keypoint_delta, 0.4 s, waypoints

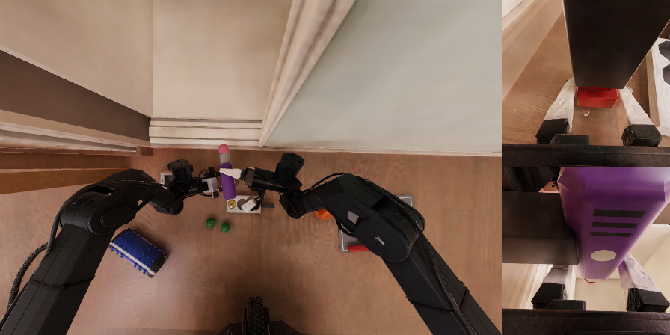R -75 446 -21, -97 0 23, 0 -100 0, 44. L -73 570 -63, 93 33 14, 15 0 -99, 38. Camera 605, 0 100 -3, 100 0 0

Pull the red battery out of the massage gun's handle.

R499500501501456500501544500 L498523496505497477497497524
